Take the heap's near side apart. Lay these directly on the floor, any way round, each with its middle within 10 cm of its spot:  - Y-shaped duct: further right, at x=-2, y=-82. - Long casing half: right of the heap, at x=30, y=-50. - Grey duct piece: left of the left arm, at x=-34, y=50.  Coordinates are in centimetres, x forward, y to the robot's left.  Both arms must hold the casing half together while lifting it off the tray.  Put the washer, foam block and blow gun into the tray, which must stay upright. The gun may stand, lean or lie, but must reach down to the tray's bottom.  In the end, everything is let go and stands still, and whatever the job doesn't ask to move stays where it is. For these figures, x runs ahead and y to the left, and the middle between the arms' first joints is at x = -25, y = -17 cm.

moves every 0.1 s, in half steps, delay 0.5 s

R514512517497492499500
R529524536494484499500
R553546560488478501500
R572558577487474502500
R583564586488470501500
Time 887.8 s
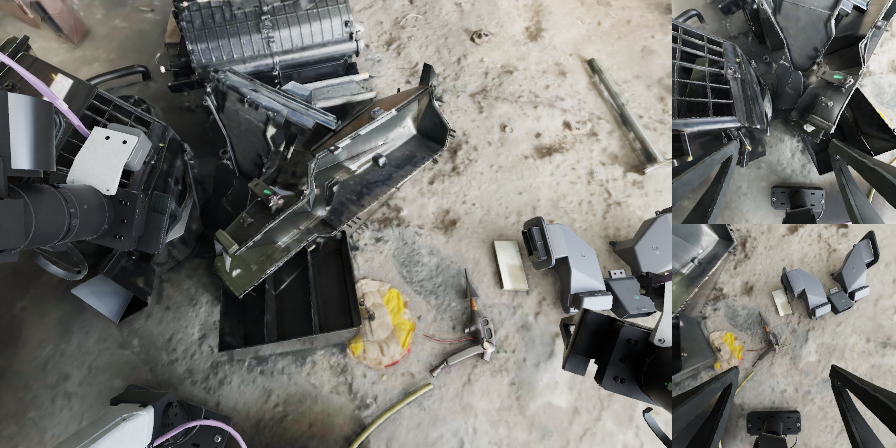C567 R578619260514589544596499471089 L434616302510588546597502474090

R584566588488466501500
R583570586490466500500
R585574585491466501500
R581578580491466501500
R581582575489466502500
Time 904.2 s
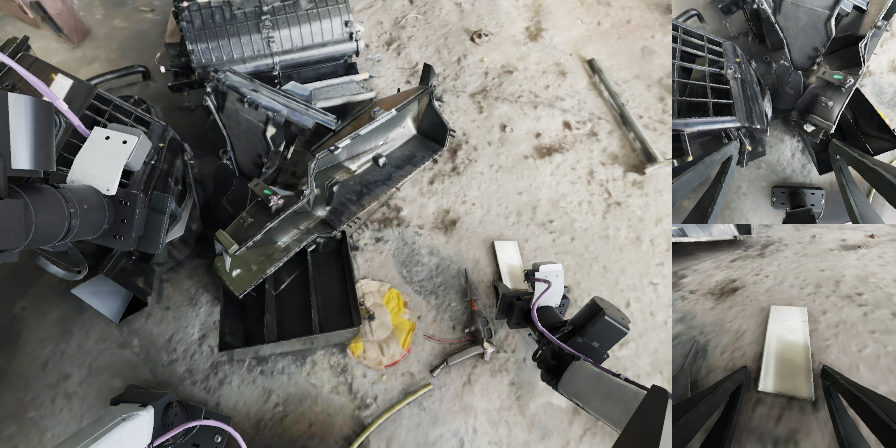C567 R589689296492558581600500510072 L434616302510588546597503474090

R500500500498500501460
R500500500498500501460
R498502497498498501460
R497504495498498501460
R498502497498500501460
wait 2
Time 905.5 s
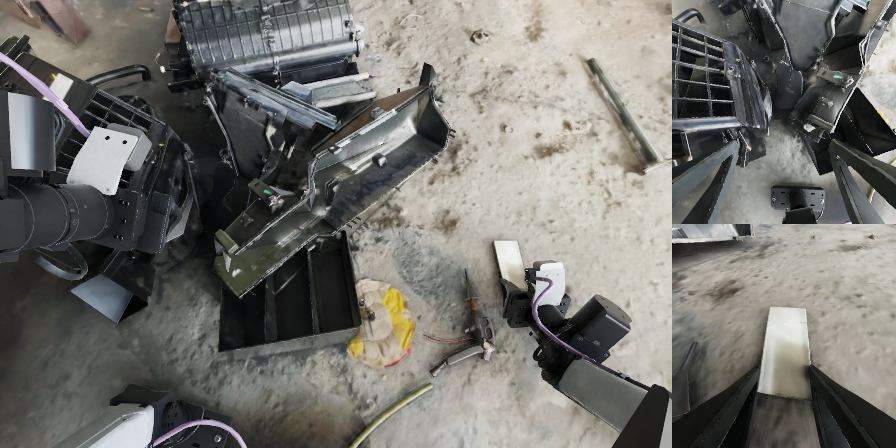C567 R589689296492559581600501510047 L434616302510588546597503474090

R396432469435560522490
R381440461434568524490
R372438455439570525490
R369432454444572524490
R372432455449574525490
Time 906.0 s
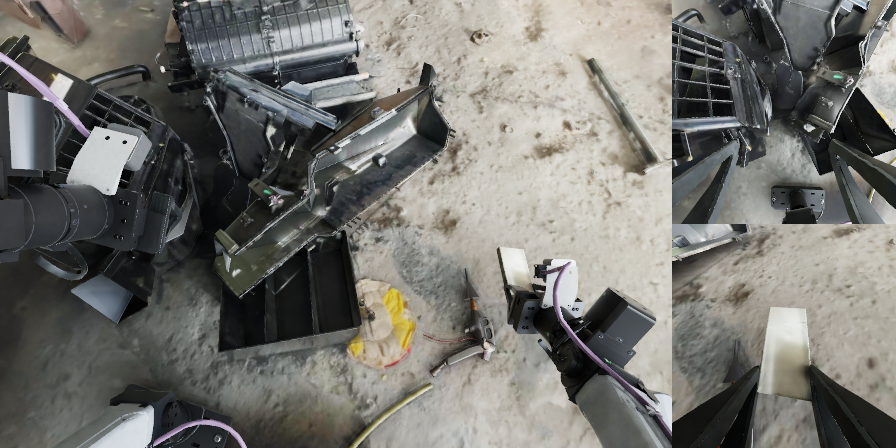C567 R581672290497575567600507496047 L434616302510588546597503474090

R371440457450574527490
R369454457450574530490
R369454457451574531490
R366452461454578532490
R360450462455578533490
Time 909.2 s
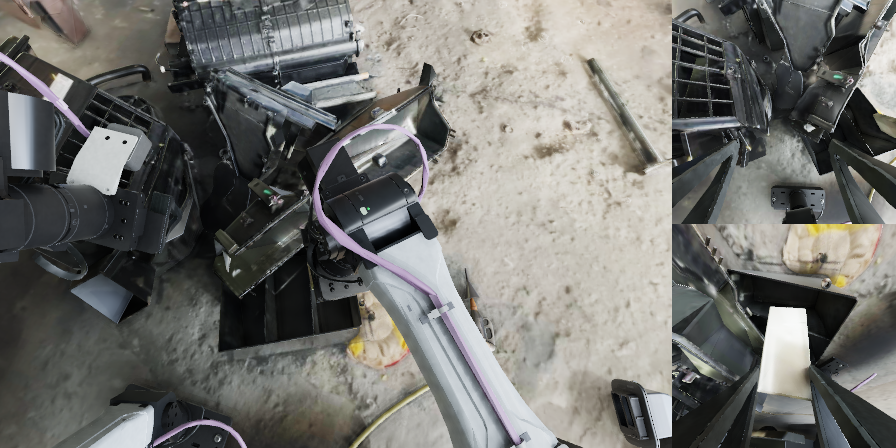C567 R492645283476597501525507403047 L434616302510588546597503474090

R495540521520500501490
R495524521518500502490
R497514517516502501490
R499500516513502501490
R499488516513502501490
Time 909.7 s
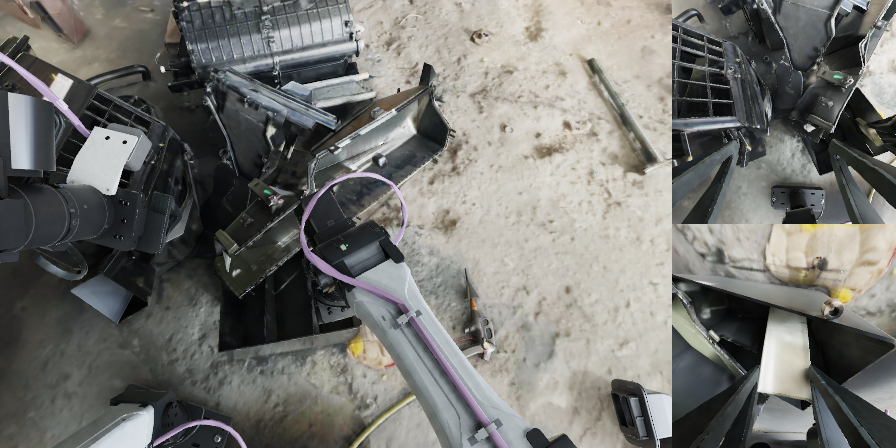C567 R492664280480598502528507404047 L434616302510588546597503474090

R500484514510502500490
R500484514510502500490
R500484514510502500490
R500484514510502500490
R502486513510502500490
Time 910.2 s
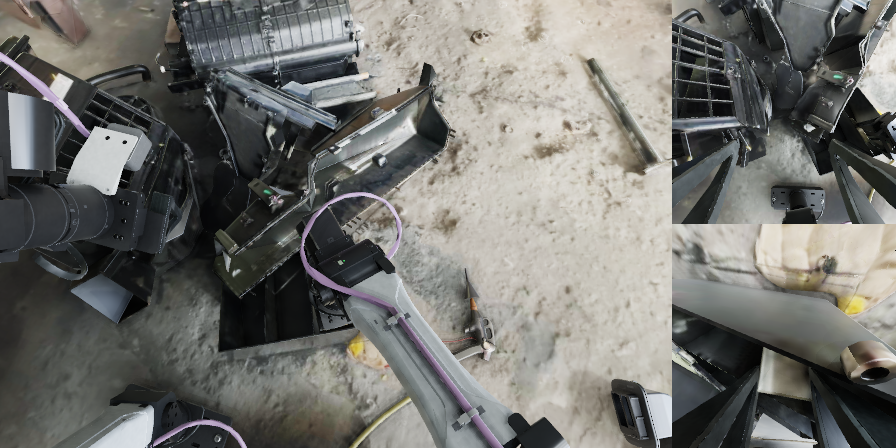C567 R492671279480598503528509405047 L434616302510588546597503474090

R501486512510502500490
R500488507507500500490
R501490502
R501496497
R499498496
R499498496
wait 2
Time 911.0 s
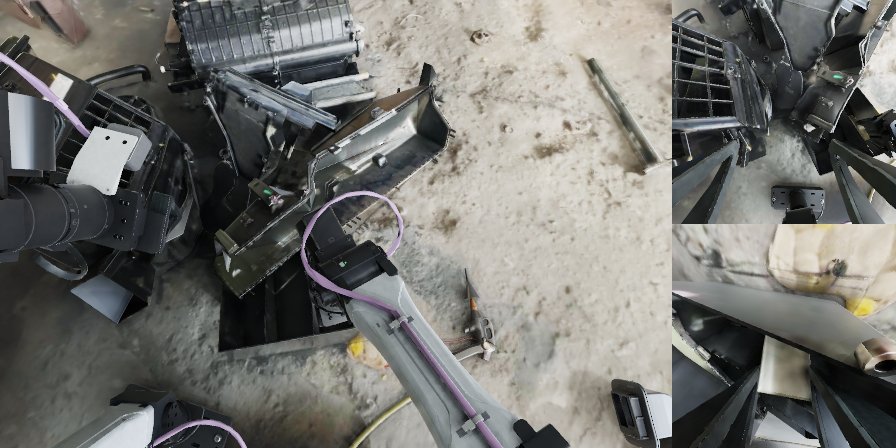C567 R492669282480598509527514405047 L434616302510588546597503474090

hold
R501498497498500501517
R499498498498500501517
R499498498498500501516
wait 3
R497498502
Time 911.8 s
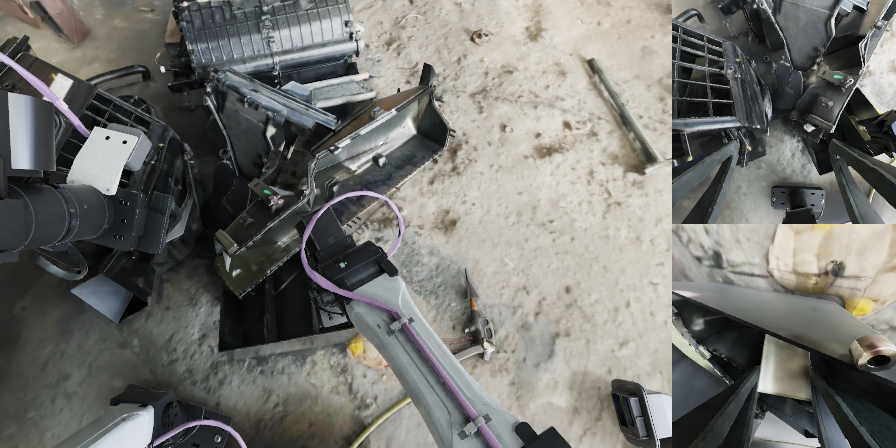C567 R492669281480598508528514405061 L434616302510588546597503474090

R498498504
R498498504
hold
hold
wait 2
R511474495499500498500
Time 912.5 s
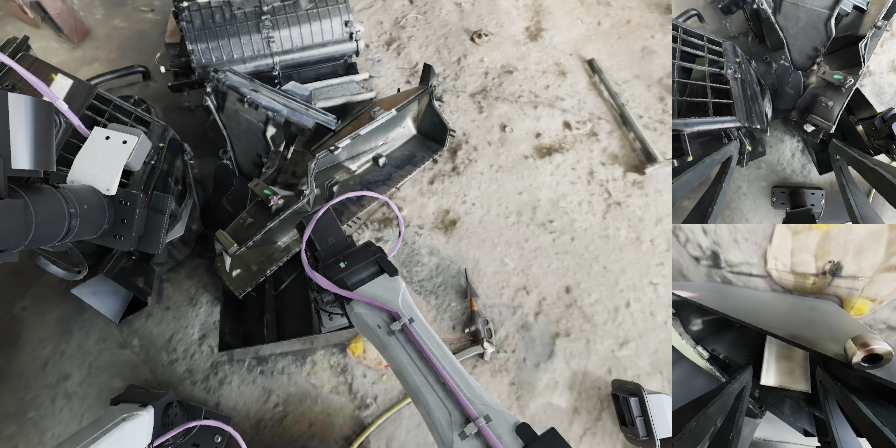C567 R492669281480598508528513405063 L434616302510588546597503474090

R521448488497498495500
R527406515512498499500
R530374540527494504500
R537374593550494509500 L501498504503500501500
R540388635568494511500 L501494509504502499500
R543424665580494511500 L519502516513514501500
R539442687589494514500 L539510524523526501500
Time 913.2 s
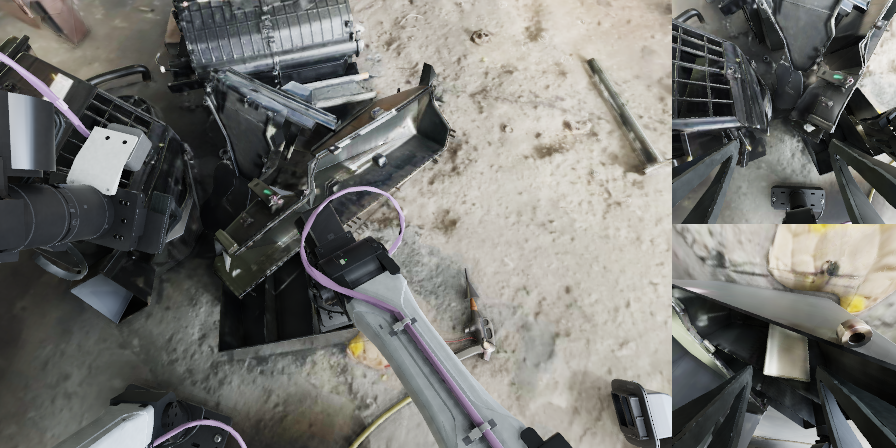C567 R492663282480598508528514405063 L434616302510588546597503474090

R539450691592492514500 L569530526532544500500
R538448690592490514500 L592534524540558499500
R533446679587488513500 L600536521544560497500
R529460669578488512500 L600534521542560493500
R524494631555490506500 L578528515532546493500
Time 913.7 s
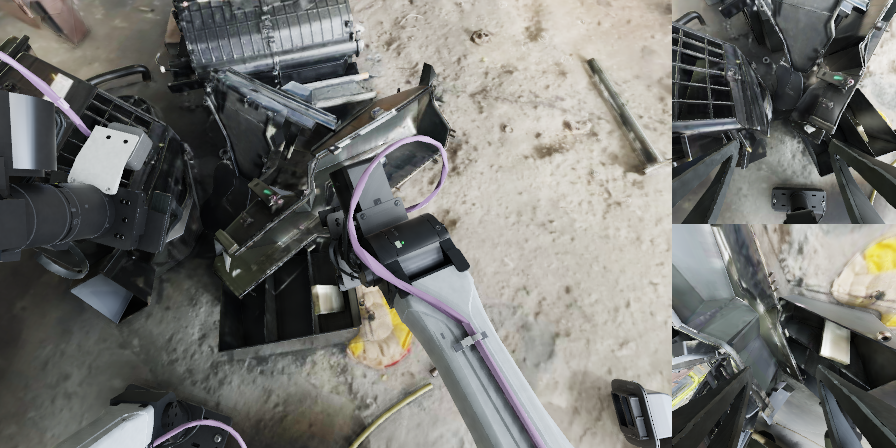C567 R501642308470583546525554420063 L437619303512587547595504468090

R522514599538492503500 L559524508524534493500
R509508562526494502500 L537504508518522495500
R500494539522494500500 L525490507515514494500
R496486527517496500500 L517480510513508494500
R499490523514496500500 L512484507511506495500
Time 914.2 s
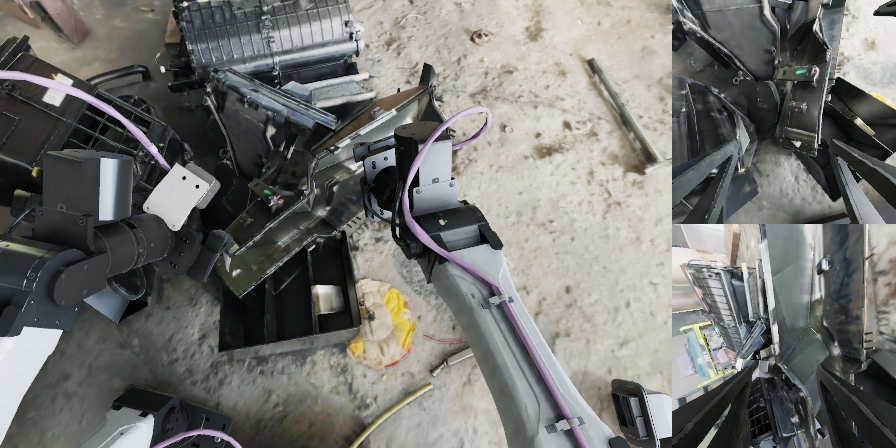C567 R509636335464556574521582447063 L452632302528581551581509441090

R499496520512498499500 L509486503507506495500
R499496520512498499500 L510488500507506495500
R501500519509498499500 L508490502505504497500
R502504513 L506492501
R503504508
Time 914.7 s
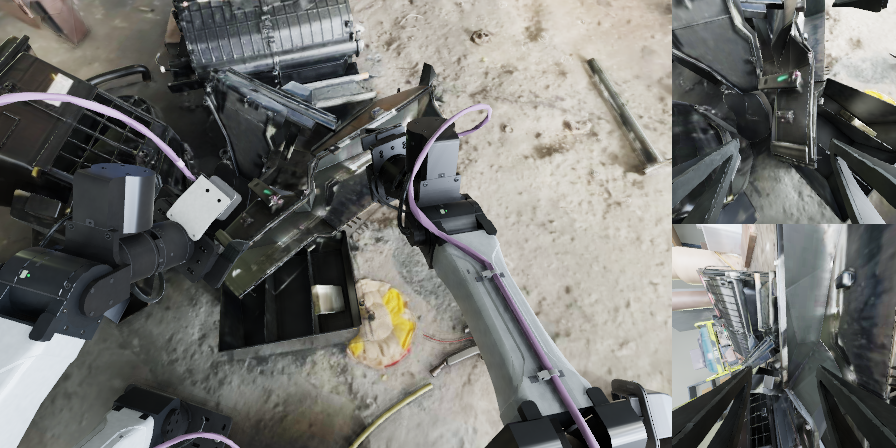C567 R510637340462551577521586453063 L456634303533578553576511436090

R502498503
R501494502
hold
hold
hold
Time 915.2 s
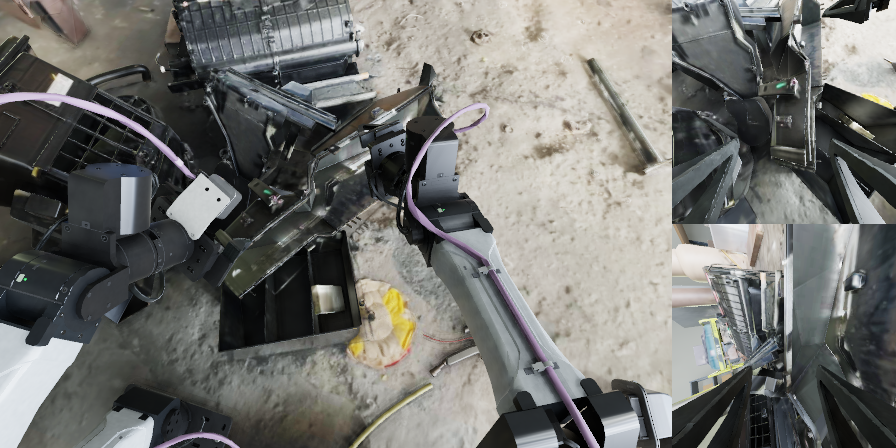C567 R510638342461548579522588457063 L457632303536576555575512435090

hold
hold
R491516518498502501488 L507520514504498499500
R481528540498502501488 L518536529509496499500
R470544559497502502494 L525560536507496500500
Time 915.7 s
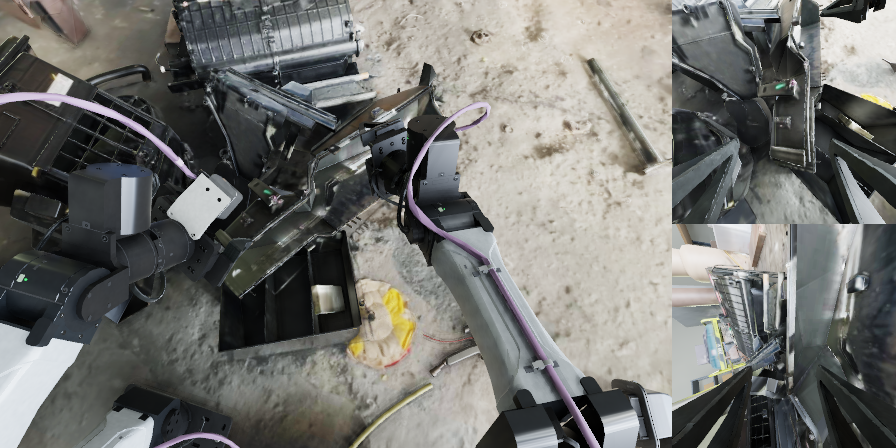C567 R510637343461547579522588458063 L457632303536576555575512435090

R465558565 L522566543506496501500
R466548553 L514564539501494502500
R466534538 L508556529499494503500
R475516517 L502528521501494502500
R485506506 L500510517503494501500
R492508498 L497500514503494501500
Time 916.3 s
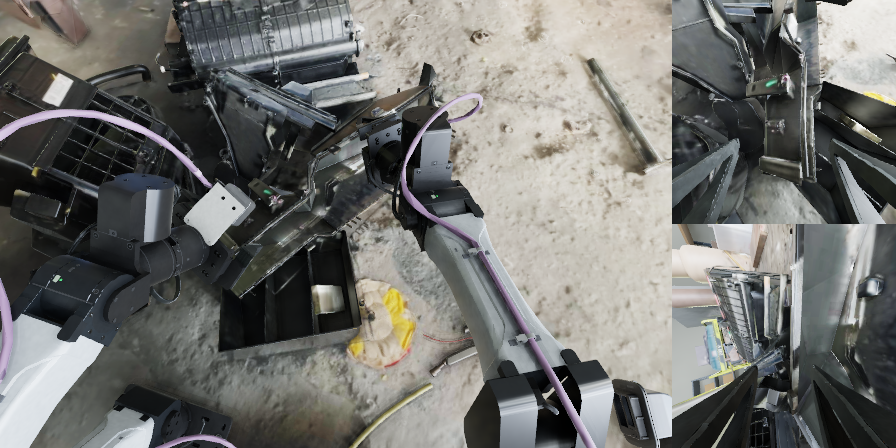C567 R508641352461547579521588458052 L461642304537576554573512433090

R493510497 L495502511
R493512497 L496506508
R493514497 L496506508
R492512496 L495506506
R493510497 L497504502
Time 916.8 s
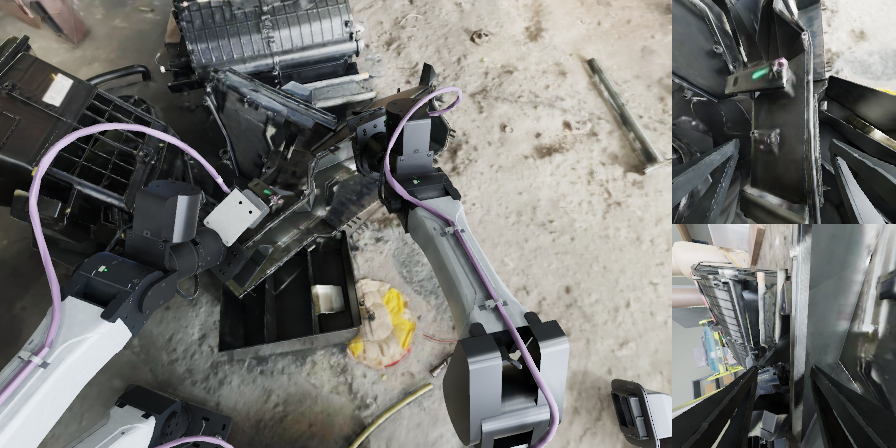C567 R505644357460546579521589459052 L462648307536576554573512433090

R496508498 L498500501
R500506500
hold
hold
hold
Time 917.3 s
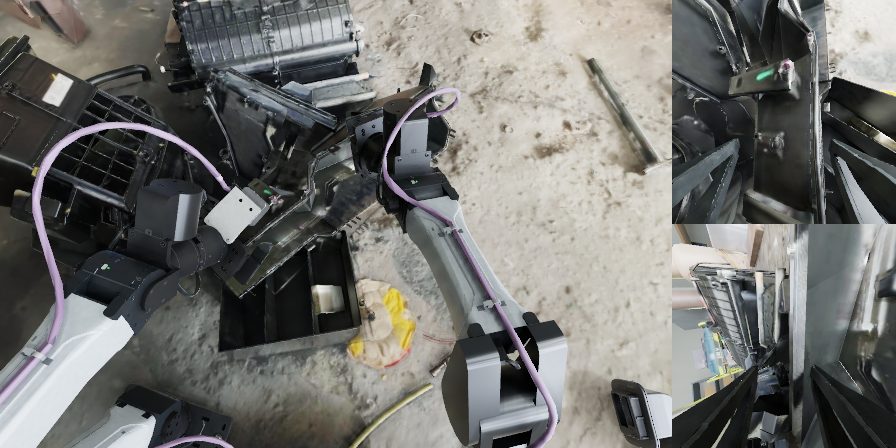C567 R504645357461547579520588457052 L462649308535576554575513435090

hold
R500498500500498500460 L500500500500500500460
R500498500500498500460 L500500500500500500460
R500498500500498500467 L500500500500500500460
R501498502503498501486 L503500498499502498460
R501492502504498502495 L503500498499502498460
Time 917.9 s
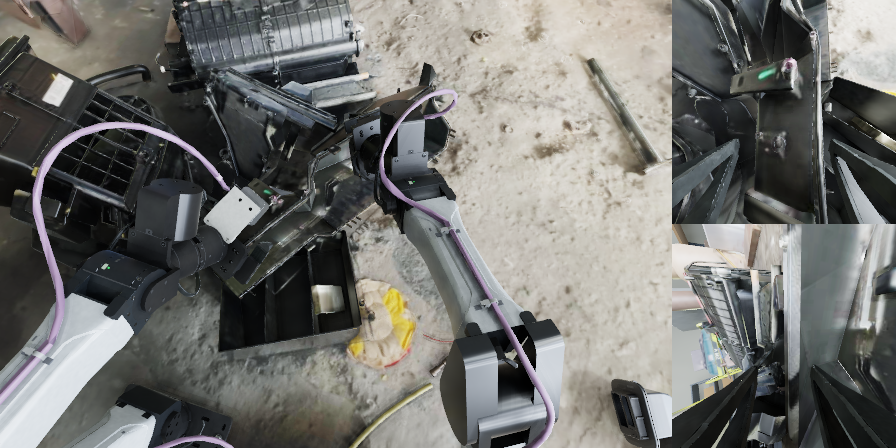C567 R504646356461548579520588457052 L462649308534576555575513435090

R499492503504498502495 L503500498499502498460
R499492503504500502495 L503500498
R497492502 L503500498
R499492503 L503500498
R499492503 L503500498
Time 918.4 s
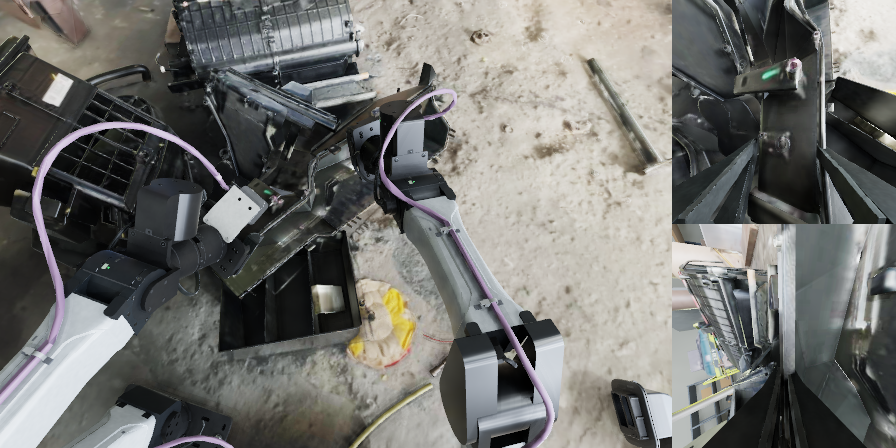C567 R504647356462549578521587456005 L461649308533576555575514436052

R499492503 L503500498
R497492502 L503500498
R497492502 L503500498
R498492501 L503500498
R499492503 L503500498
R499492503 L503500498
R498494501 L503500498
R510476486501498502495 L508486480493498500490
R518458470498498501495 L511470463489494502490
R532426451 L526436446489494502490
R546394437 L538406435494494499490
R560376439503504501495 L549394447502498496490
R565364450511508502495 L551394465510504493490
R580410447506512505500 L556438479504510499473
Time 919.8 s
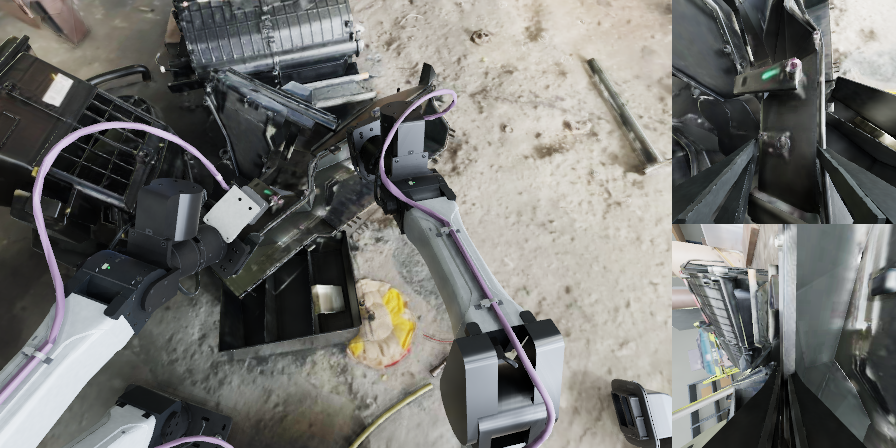C567 R504646356460548578521587457005 L462648307532578555575515436052

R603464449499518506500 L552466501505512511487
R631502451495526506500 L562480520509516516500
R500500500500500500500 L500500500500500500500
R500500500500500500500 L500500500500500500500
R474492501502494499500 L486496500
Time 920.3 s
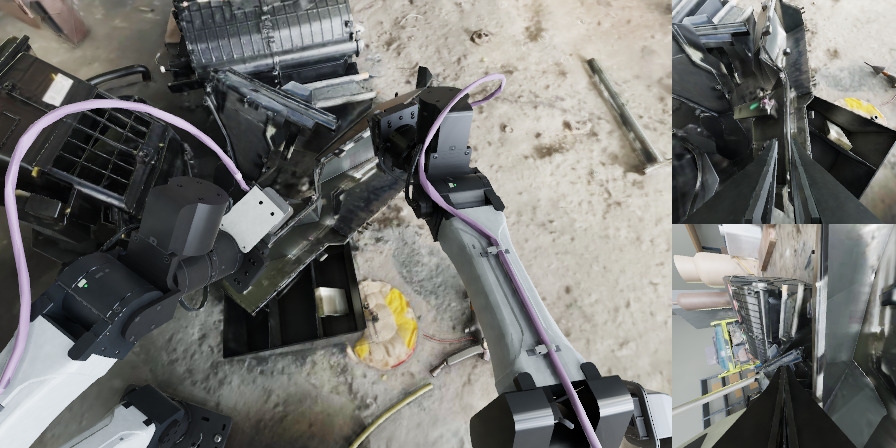C567 R516624348461540583516592463000 L477630297540576551569512428001

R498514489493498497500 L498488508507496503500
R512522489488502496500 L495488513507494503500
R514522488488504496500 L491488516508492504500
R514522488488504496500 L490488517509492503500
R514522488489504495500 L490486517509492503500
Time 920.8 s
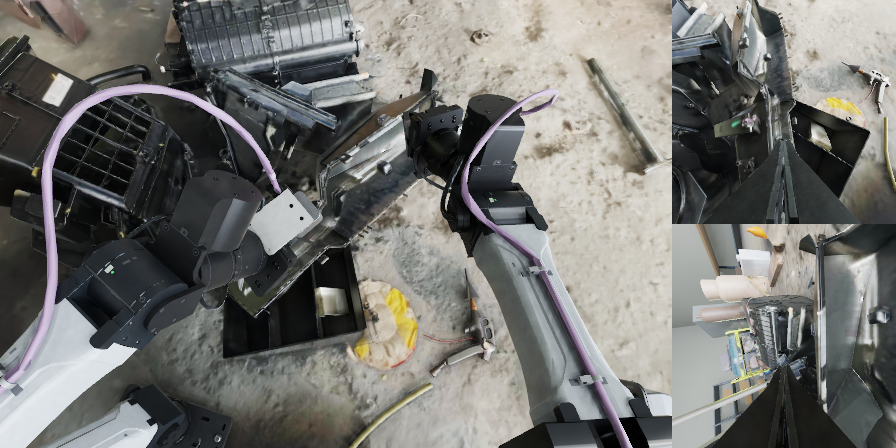C567 R522623347463536586511593466000 L483631296544578544563508423000

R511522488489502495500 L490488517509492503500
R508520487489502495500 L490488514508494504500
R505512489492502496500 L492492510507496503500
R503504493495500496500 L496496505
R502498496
